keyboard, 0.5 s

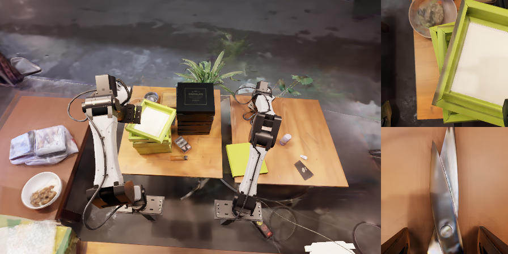R 423 989 692, 34 89 30, 69 -2 -73, 59. L -232 683 450, 1 88 47, 100 2 -7, 98. Camera 1000, 2 86 50, 100 -3 0

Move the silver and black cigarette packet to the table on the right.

R> a23 r63 s24 i1 q5 l1
